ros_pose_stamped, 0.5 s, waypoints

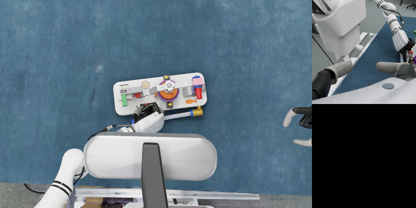R 257 -305 288, -42 85 -31, 90 43 -6, 36, tips -2 91 129, -16 122 152, -14 79 81, -30 80 71, -46 83 61. L 355 71 32, 61 8 -79, 13 -99 0, 25, tips 0 91 123, 20 116 146, 18 80 82, 34 81 71, 54 79 71. Camera 199 41 1120, 15 0 -99, 1 -100 0
right_pose: {position: {x: 0.2571, y: -0.3047, z: 0.2880}, orientation: {x: -0.449, y: -0.673, z: -0.292, w: 0.510}}
right_gripper: {position: 0.0359}
right_thumb: {thumb_x: -0.0021, thumb_y: 0.0911, thumb_z: 0.1286}
right_index: {index_x: -0.0158, index_y: 0.1222, index_z: 0.1519}
right_middle: {middle_x: -0.0139, middle_y: 0.0792, middle_z: 0.0808}
right_ring: {ring_x: -0.0303, ring_y: 0.0797, ring_z: 0.0706}
right_little: {little_x: -0.0459, little_y: 0.0831, little_z: 0.0610}
left_pose: {position: {x: 0.3548, y: 0.0708, z: 0.0321}, orientation: {x: -0.944, y: -0.060, z: -0.323, w: 0.021}}
left_gripper: {position: 0.0254}
left_thumb: {thumb_x: -0.0004, thumb_y: 0.0911, thumb_z: 0.1231}
left_index: {index_x: 0.0205, index_y: 0.1160, index_z: 0.1464}
left_middle: {middle_x: 0.0180, middle_y: 0.0796, middle_z: 0.0815}
left_ring: {ring_x: 0.0335, ring_y: 0.0808, ring_z: 0.0706}
left_little: {little_x: 0.0543, little_y: 0.0790, little_z: 0.0708}

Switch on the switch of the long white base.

right_pose: {position: {x: 0.2571, y: -0.3048, z: 0.2878}, orientation: {x: -0.449, y: -0.673, z: -0.292, w: 0.510}}
right_gripper: {position: 0.0407}
right_thumb: {thumb_x: -0.0020, thumb_y: 0.0916, thumb_z: 0.1280}
right_index: {index_x: -0.0159, index_y: 0.1219, index_z: 0.1519}
right_little: {little_x: -0.0459, little_y: 0.0831, little_z: 0.0611}
left_pose: {position: {x: 0.3519, y: 0.0713, z: 0.0320}, orientation: {x: -0.944, y: -0.060, z: -0.323, w: 0.022}}
left_gripper: {position: 0.0000}
left_thumb: {thumb_x: -0.0015, thumb_y: 0.0937, thumb_z: 0.1183}
left_index: {index_x: 0.0205, index_y: 0.1092, index_z: 0.1438}
